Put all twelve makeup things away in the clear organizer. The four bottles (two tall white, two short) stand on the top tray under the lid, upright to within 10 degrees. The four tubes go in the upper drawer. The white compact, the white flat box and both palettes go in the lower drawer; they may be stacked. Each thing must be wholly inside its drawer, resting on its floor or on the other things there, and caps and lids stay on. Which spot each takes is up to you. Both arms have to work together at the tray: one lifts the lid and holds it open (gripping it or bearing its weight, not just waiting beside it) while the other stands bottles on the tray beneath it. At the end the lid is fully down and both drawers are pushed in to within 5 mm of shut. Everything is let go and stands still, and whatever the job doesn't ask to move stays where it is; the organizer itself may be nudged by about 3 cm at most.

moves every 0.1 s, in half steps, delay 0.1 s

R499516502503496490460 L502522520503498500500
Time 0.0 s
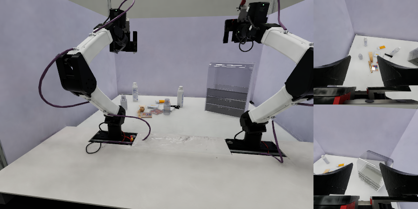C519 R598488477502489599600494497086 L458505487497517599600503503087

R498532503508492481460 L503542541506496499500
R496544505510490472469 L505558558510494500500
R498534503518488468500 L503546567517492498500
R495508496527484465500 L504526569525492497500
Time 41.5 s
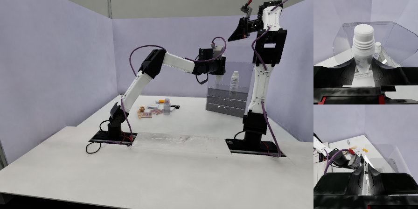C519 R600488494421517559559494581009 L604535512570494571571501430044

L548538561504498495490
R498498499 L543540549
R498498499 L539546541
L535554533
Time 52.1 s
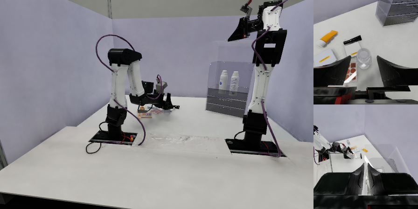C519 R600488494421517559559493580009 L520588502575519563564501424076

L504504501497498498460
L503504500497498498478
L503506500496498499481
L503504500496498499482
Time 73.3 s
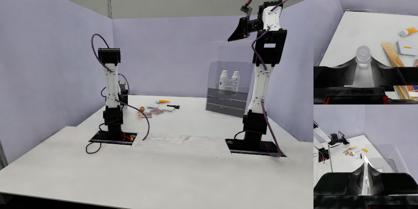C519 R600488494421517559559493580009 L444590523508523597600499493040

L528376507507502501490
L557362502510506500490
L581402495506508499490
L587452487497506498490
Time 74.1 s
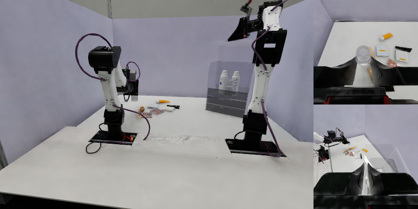C519 R600488494421517559559493580009 L465572519518523596598500482040

L566442494511500499490
L557442499512500497490
L554438502514498496490
L556434503514496496490
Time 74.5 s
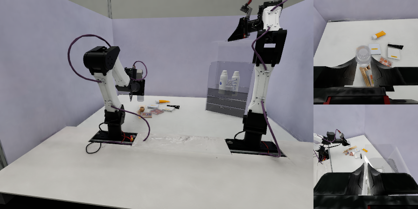C519 R600488494421517559559493580009 L476571516522524595597501477040

L570428502515498494490
L559430503515500494490
L556430503516498492490
L556432503515496494490
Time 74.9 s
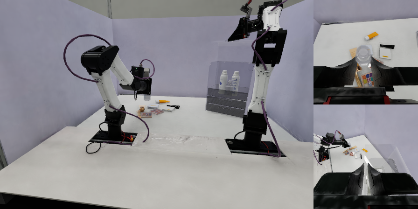C519 R600488494421517559559493580009 L487568514526523594596501473039

L571430500513498493490
L563434504513500493490
L559442506511498493490
L559450503509496495490
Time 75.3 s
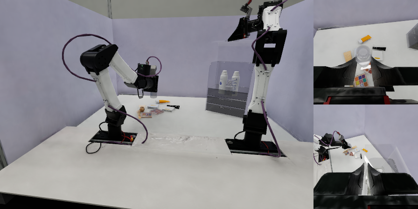C519 R600488494421517559559493580009 L498564511530520593595502469039

L574446500509498495490
L564446500511500493490
L563444501509498492490
L563444501509498492490
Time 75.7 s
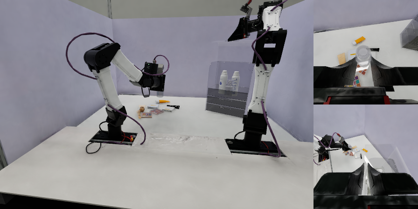C519 R600488494421517559559493580009 L509561509534519592594503465039

L577442500509498492490
L567446499509500492490
L565448498509498492490
L564448500509498492490
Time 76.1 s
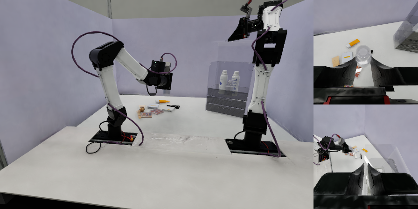C519 R600488494421517559559493580009 L520558507537518591592503462039

L578444498507500491490
L565448498506500492490
L567448497506500492490
L567448497506500492490
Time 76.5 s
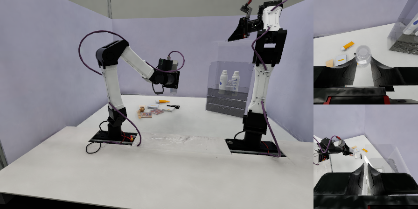C519 R600488494421517559559493580009 L531555505541516590591503458039

L581448495506500492490
L565454495506500492490
L567454492506502492490
L569452493506500492490
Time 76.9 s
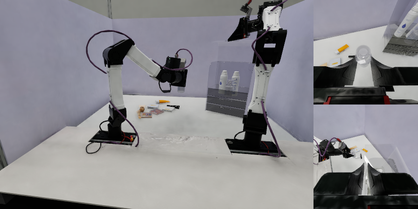C519 R600488494421517559559493580009 L543553502544515588589503455039

L581444495506502492490
L567450497506500492490
L569452491505502494490
L569454491505502494490
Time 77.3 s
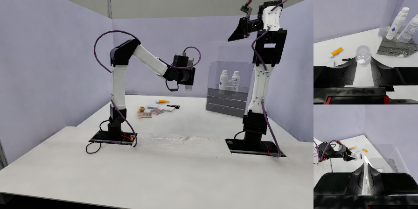C519 R600488494421517559559493580009 L554549501547513587588503452039

L583450492505502494490
L563454494505502494490
L567456489505502497490
L567456489505502497490
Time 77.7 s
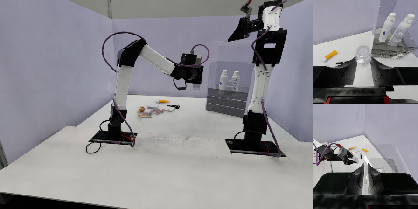C519 R600488494421517559559493580009 L566547499551512585586502449039

L584450487507504495490
L565456492505502497490
L566458488504504498490
L567456489506504499490
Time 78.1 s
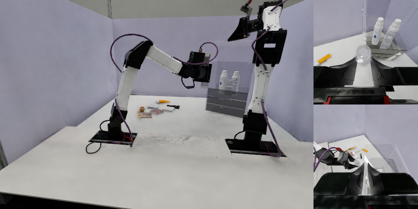C519 R600488494421517559559493580009 L576545496554511584584502446039

L576450488507504498490
L563458491507502498490
L550468501
L539472515504500501490
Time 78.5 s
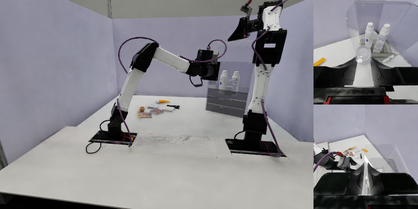C519 R600488494421517559559493580009 L587542495557510582582501443039

L532468528
L527468527
L520468526
L515468527
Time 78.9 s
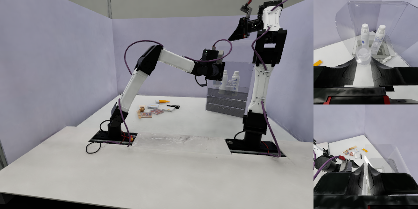C519 R600488494421517559559493580009 L593541497556510582582502443039

L513470526
L513470526505500497490
L514470524
L514468521
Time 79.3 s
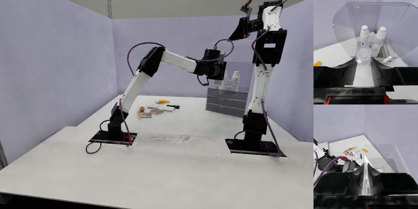C519 R600488494421517559559493580009 L595542499556510582582502443039

L509466517
L504466514
L501466511
L501466511
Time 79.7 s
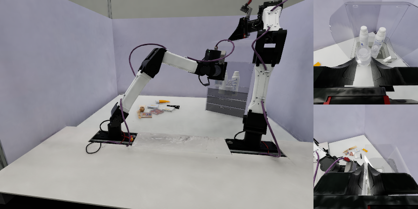C519 R600488494421517559559493580009 L596542499557511582582503443039

L500466513504500495490
L500466513504500495490
L500466513504500495490
L501464511504500495490
L500464513505498494490
L501464511505498494490
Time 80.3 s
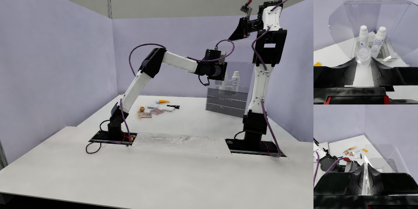C519 R600488494421517559559493580009 L596542499557511581582503442039

L499466512505498494490
L499466512505498494490
L499466512505498494490
L500466510505498494490
L499466512505498494490
L500466510505498494490
L500468510504498495490
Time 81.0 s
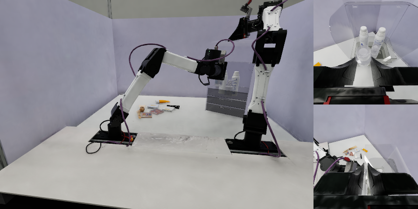C519 R600488494421517559559493580009 L596542499557511581582503442039

L500468510504498495490
L500470510504498495490
L500476510
L498480509
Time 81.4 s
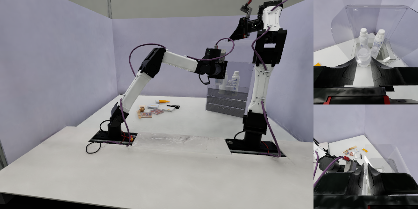C519 R600488494421517559559493580009 L596540499557510582582502443039

L498480509
L498480509
L498480509
L498480509
L498482509
L499486507
L499494504
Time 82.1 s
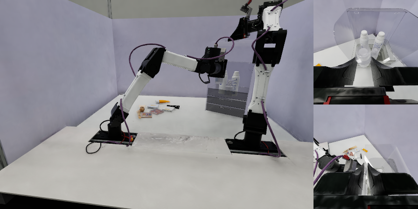C519 R600488494421517559559493580009 L596537501557508582582502443039

hold
L501504498
L501504498
L517510524
L534514547
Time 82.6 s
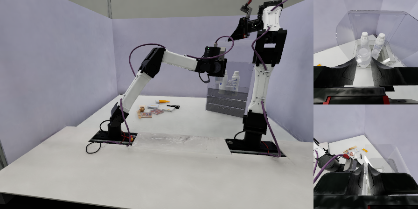C519 R600488494421517559559493580009 L596537501556508582582502443040

L531516548
L533530554
L536538554497502508490
L537520537498504503490
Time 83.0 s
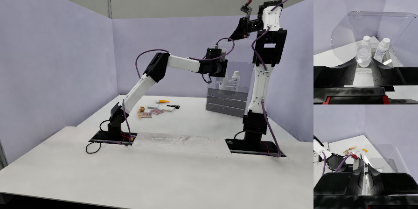C519 R600488494421517559559493580009 L602539512554507584584501445040

L527542521491506508490
L514570508485506516490
L513582503480506515490
L513592503477504513490
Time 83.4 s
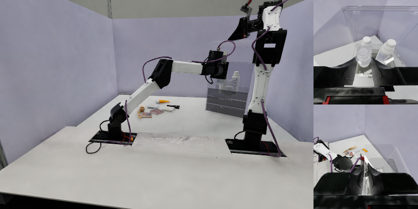C519 R600488494421517559559493580009 L605545516555512583583503444040

L507588501480502509490
L504572498485502506490
L502546494492502501490
L503530492494502498490
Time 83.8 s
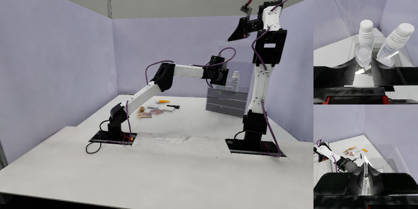C519 R600488494421517559559493580009 L605556516554521581582505444040

L503524492495500496517
L502508494498500493517
L502502494498500493515
L501508493
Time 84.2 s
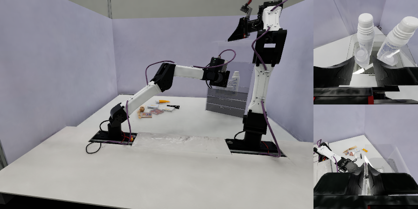C519 R600488494421517559559493580009 L606557516555520581582504443056

L499512492
L499512492
L499512492
L482500471
L467488448
L450474427
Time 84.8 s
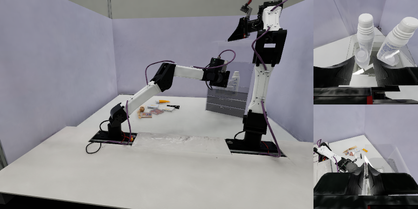C519 R600488494421517559559493581009 L604561516554522581582504443056

L446434417501500493500
L450430415501500493500
R495508493505500497492 L440446434498498493530
R492516488509500492492 L421472461492494497530
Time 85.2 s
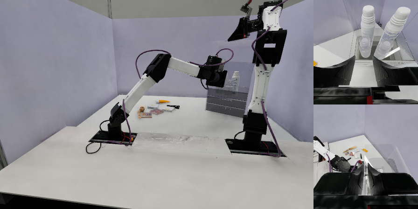C519 R600488494421517559559493581009 L597553505556522580581505442064

R488526486513502490492 L404498480486490502522
R490518490512502492492 L423502495487490500500
R490520490513502490492 L419508505486490502500
R492522491514502488492 L414520509483490505500
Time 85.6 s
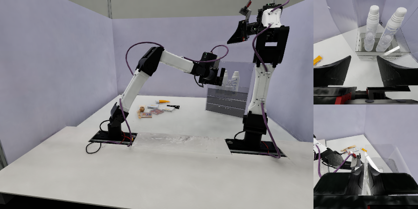C519 R598492492421516560558485580009 L587551504554525581583502444085

R490528487517502485492 L398538506480492509500
R493524489514504488492 L416532503483494509500
R493526489516504487492 L416528500481496508500
R492530488517504485492 L417530498481496508500
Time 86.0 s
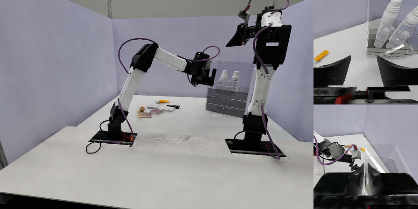C519 R596496490422515561557477579009 L575554508548531582586502449085

R490536487521504483492 L404542496477496510500
R492528491517504485492 L418536494480496509500
R492532491518504484492 L417536495481496508500
R493534492518504484492 L415538494480496509500
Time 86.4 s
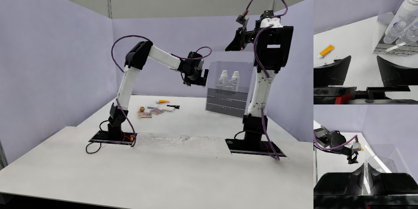C519 R595501487423515562555467577009 L564557510545538581587501451085

R492546491523504480492 L403550494476496511500
R493534492518504484492 L418542494480496509500
R495536493521504483492 L415540494480496509500
R497540498521504483492 L415542491480498509500
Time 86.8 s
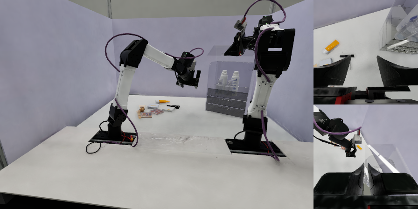C519 R593508485424514563552454572009 L551560513541545579588501453085

R497554498526504480492 L403550490476498511500
R498538499521504483492 L417542488479496511500
R499540502521504483492 L417542488479496511500
R502544504522504482492 L417546485479498511500
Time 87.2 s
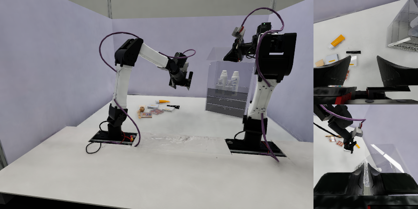C519 R592514483425513565548443567009 L540563516537551577590501456085

R503556505526506480492 L404556486474498513500
R502544504522504482492 L414548486477498513500
R502546507523506480492 L423556488479498511500
R507554511526506480492 L430568485480502512500
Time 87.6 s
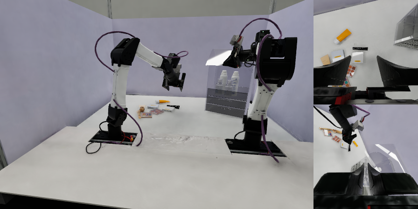C519 R592521483426511566543433560009 L529567519533558575592500460085

R507562513529506477492 L430578485480502512500
R510566516531504476492 L444562484484502510500
R512562520530506478492 L469538481489502507500
R512560520530506478492 L490522474492504504500
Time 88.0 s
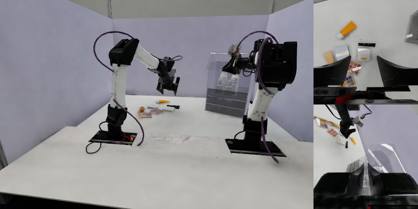C519 R592530483426509567536422551009 L522573520530563572592501461085

R510542516522506482492 L495520473493504502500
R510534516520506485492 L493520474495504503500
R510530516516506487492 L493520474495504503500
R512534517516504487492 L493520474495504503500
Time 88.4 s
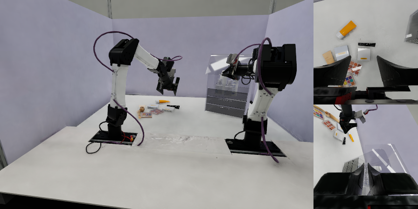C519 R592535484427508568531416543009 L522574520530563571592501460085

R512532517516506487492 L493520474495504503500
R512532517514506488492 L493520474495502503500
R514534518513506490492 L491520475495502503500
R514534518510506490492 L491518475495502503500
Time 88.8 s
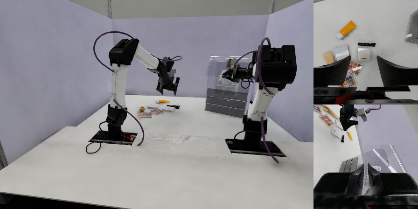C519 R593538485427506568528412538009 L522574520530563571592501460085

R514532518510506490492 L493520474495502503500
R512526517506506492492 L493520474495502503500
R510522516505506494492 L493520474495504503500
R512518514504506495492 L493520474495504503500
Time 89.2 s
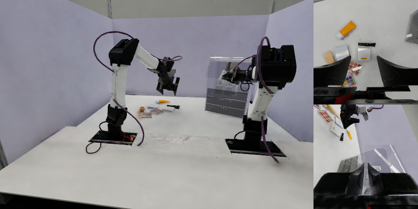C519 R593539485427506568525410535009 L522574520530563571592501460085

R512518514504506495492 L493520474495502503500
R512518514502506497492 L493520474495502503500
R512518514502506497492 L493520474495502503500
R512516514502506497492 L493520474493502502500
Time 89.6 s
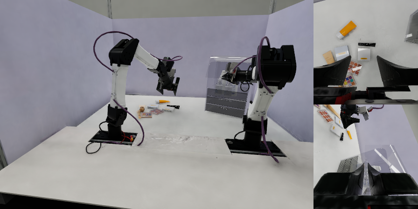C519 R593540485427506568525410535009 L522574520530563571592501460085

R510516513502506497492 L493520474493502502500
R510516513501506496492 L493520474493502502500
R510516513502506497492 L493520474495502503500
R510516513502506497492 L493520474495502503500
